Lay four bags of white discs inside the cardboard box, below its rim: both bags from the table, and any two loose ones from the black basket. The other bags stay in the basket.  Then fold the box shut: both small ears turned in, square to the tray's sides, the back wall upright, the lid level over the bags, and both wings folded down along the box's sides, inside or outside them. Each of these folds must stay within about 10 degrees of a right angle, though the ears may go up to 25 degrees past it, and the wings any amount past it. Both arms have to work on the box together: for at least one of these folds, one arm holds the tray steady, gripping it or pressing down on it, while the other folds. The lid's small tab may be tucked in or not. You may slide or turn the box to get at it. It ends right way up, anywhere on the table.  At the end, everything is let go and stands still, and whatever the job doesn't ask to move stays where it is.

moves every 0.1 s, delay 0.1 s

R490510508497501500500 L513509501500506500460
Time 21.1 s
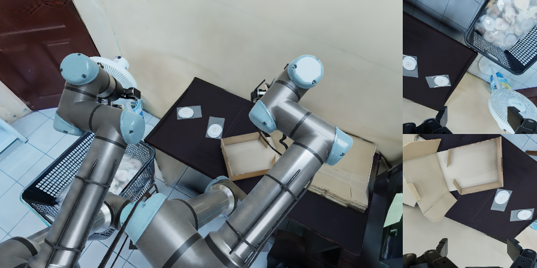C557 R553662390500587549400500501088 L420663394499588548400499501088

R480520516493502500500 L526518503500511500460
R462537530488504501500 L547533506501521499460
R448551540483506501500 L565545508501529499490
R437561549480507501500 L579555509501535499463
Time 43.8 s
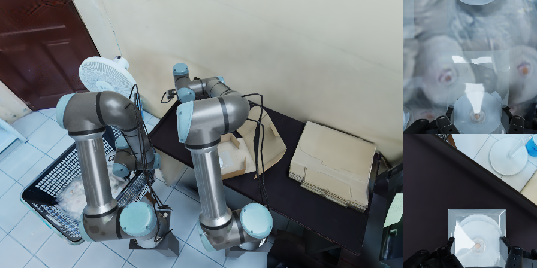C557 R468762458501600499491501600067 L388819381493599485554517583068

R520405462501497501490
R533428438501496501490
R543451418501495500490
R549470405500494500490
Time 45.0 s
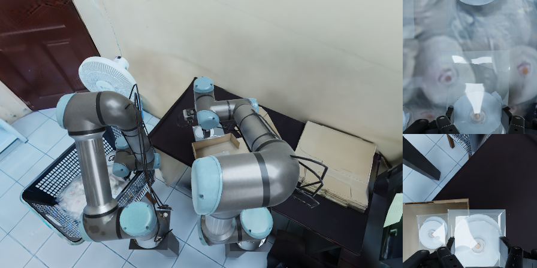C557 R496735400500600500478500598067 L388819381493599485554517583068

R539543424501496500490 L502470504
R526563449501497500490 L503443505
R516577469 L503421506
R508572483 L502404503
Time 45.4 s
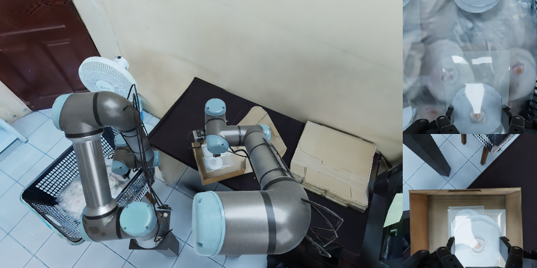C557 R505744380500600500475500597067 L388813382493599485554517583068

R504565492 L501393500
R502545496 L500387497
R501528498 L500385495
R501514499500500500520 L501383495
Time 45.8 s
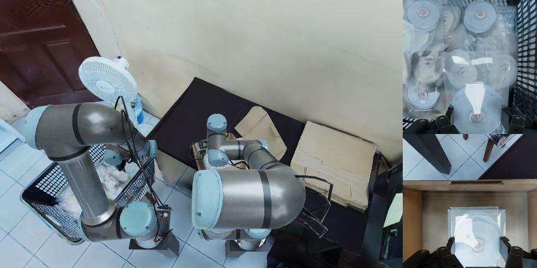C557 R506760377500600500474500597067 L388788383492599485554517583068

R500506500500500500520 L503383495
R500501501500500500520 L515385494501497499490
R500499501500500500520 L526388494501495499490
R500482501500500500520 L549401495502490498490
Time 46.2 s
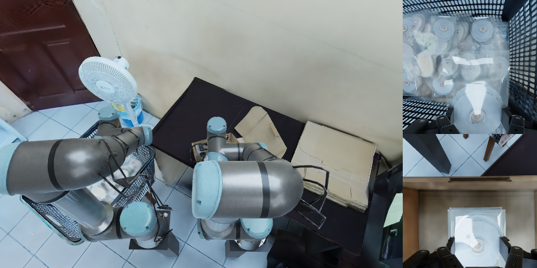C557 R507763377500600500474500597075 L390761382493599485553517583068

R500465501500500500505 L567413496503487497490
R500438502 L586435497503483496490
R500416502 L599454498504480496490
R502399506 L608472499504479495490
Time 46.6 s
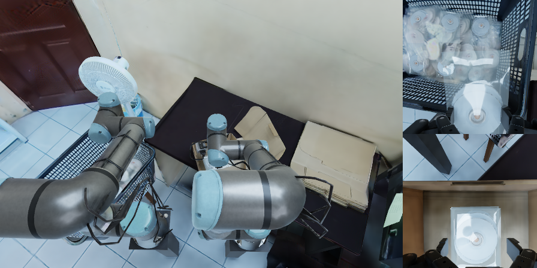C557 R507757377500600500474500597087 L404739381496599486545514588068

R504389509 L613485499504478495490
R508385517 L616494498503477495490
R511383523 L617498499503477495490
R514385531 L618500499503477495490
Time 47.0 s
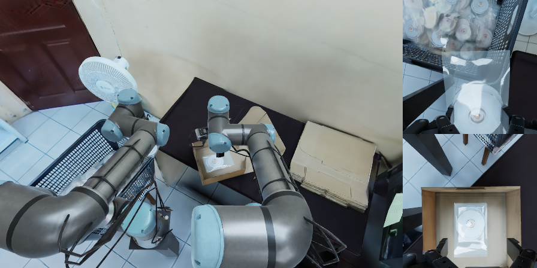C557 R508732380500600500474500597087 L431734381503599490529509595068

R516386536 L618501499503477495490
R518388540 L619502499504477495490
R519389543 L619502499504477495490
R520391544 L619502499504477495490
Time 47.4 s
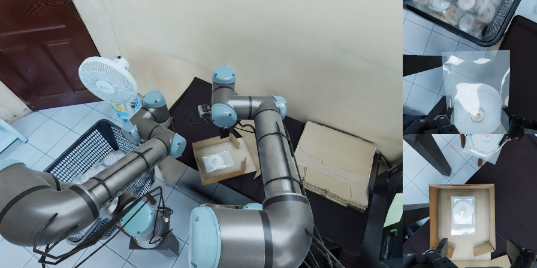C557 R511706389500600500474500597087 L459734380508599494510505599068

R520393544 L619502499504476495490
R517407538 L618504499504477495490
R514421531 L618505500504477495490
R510445520 L601524500503480495490
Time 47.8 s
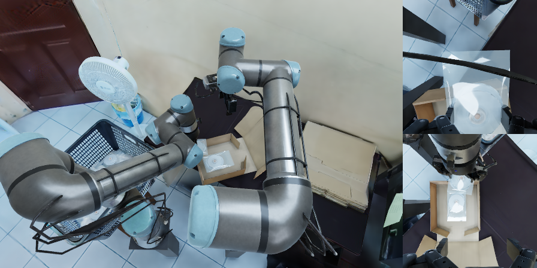C557 R516681400500600500474500597087 L487734380513599500490502600068

R506465512 L585542500503483496490
R503480505 L558561500502488497490
R501489501 L536575499501493498490
R500493499 L518572499500496499490
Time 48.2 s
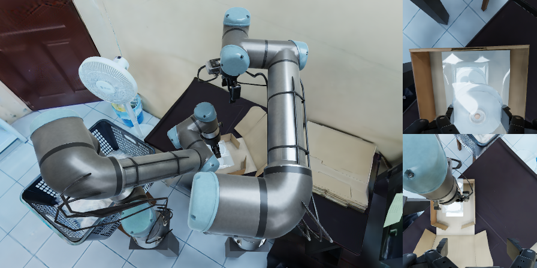C557 R518671404500600500474500597087 L509743379517599504476500597068

R500495498 L508565499
R500496498 L502546499
R500498498 L500529499
L499516499500500501520
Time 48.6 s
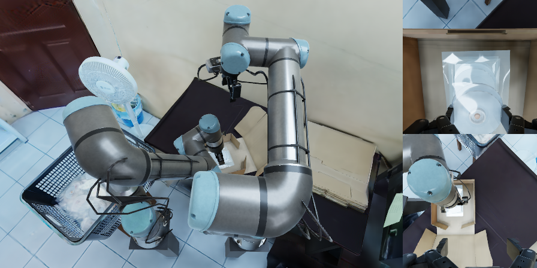C557 R519670404500600500474500597087 L512758379517598505474500596068

L499508499500500501520
L499504499500500501520
L499503499500500500520
L500502499500500500519
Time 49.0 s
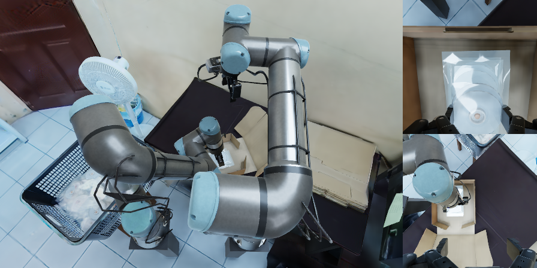C557 R519670404500600500474500597087 L512761379517598505474500596076

hold
hold
hold
hold
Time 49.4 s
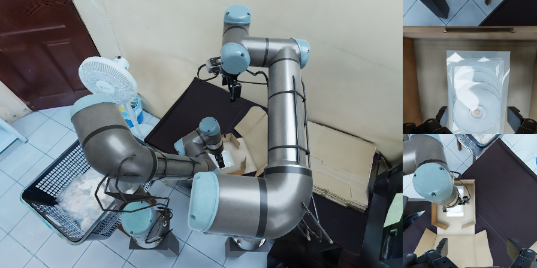C557 R519670404500600500474500597087 L512761379517598505474500596087

hold
L500484500
L500468500
L494442499500501500500
L488420498500502500500
L462424492498507501500
L437435487497511502500
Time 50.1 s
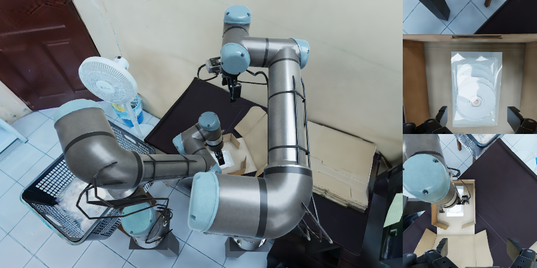C557 R519670404500600500474500597087 L511750379517599504474500597087

L415456481496515503500
L400474478495517503500
L391487475495519503500
L387495474495520503500
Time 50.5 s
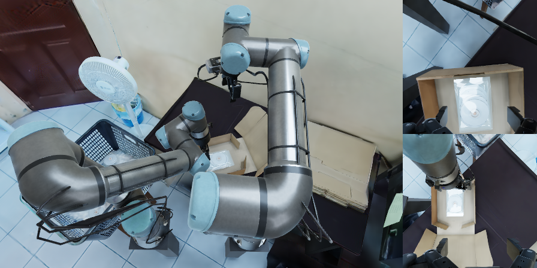C557 R519670404500600500474500597087 L493737376514599500485502599087

L385498473495520503500
L384500472495520503500
L384501472494520503500
L384501472494520503500
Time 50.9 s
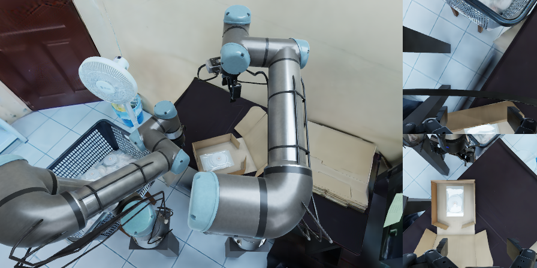C557 R519670404500600500474500597087 L465736371511599494502506600087

L384501471494520504500
L384501471494521504500
L384501471495521504500
L384500471495521503500
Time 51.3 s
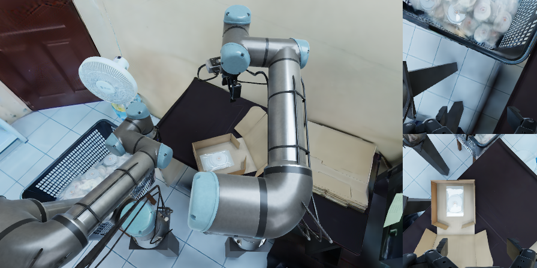C557 R519670404500600500474500597087 L437737365506599488518511598087

L384500472495520503500
L384501472494520503500
L385509473494520503500
L386517474494520503500
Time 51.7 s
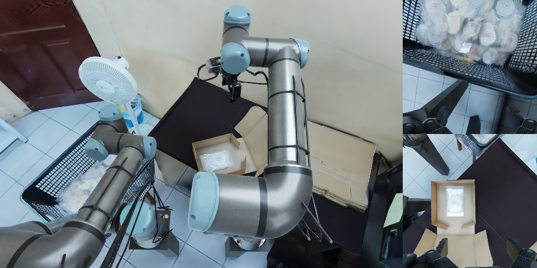C557 R519670404500600500474500597087 L409737360501599483534516593087

L395537476495518503500
L403554479495517503500
L424575484496513503500
L441592488497510502500
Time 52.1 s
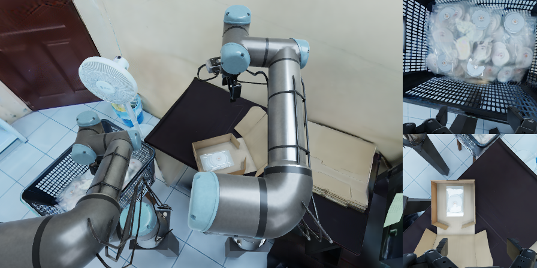C557 R519670404500600500474500597087 L383745356495598479548521585087

L462604493498507501500
L478611497499504501500
L489613499
L496613500
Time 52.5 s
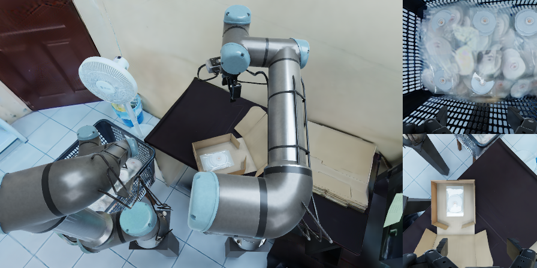C557 R519670404500600500474500597087 L372769355492597478553523582087

L499598500
L501584500
L501558500
L501536500
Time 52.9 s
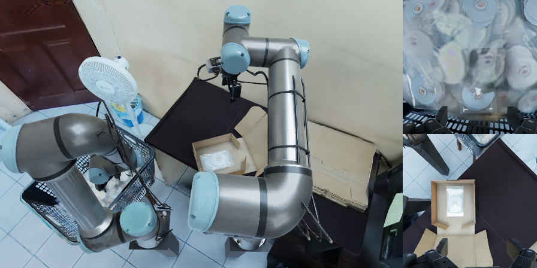C557 R519670404500600500474500597087 L371793355492597478553523581087

L501520499
L500509499
L500504499
hold
